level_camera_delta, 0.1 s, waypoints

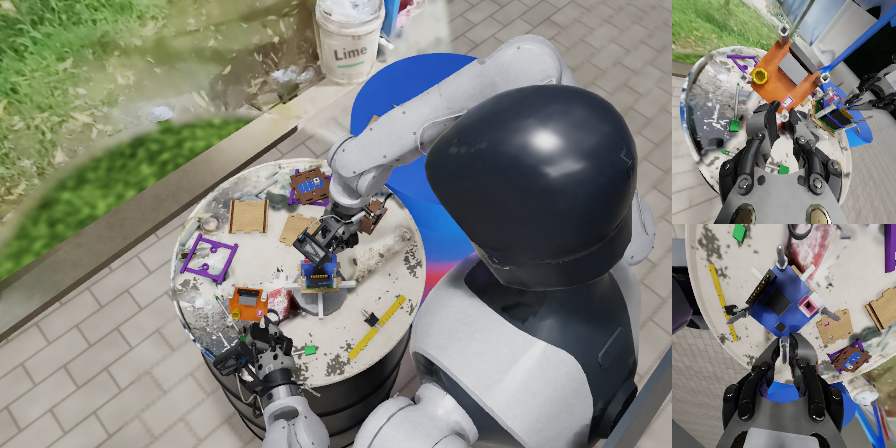R -3 1046 572, -19 97 -18, -73 -2 69, 12. L -139 1070 414, -30 13 94, 77 -56 32, 11. Camera 1192, 0 86 52, 100 0 0

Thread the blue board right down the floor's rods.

R500499500500500500508 L499499500500500501489
